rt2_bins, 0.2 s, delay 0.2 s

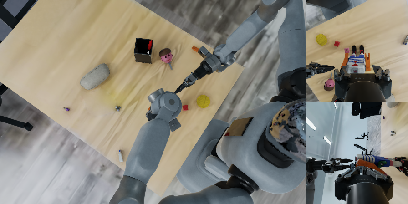R 356 -52 208, 29 96 0, 6 -2 -100, 8. L 367 64 247, 13 -11 -99, 38 92 -5, 75. Camera 251 250 1356, 14 -18 -97, -82 -57 -1

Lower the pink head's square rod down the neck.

0 129 128 128 128 128 128 236 139 107 131 119 129 122 66
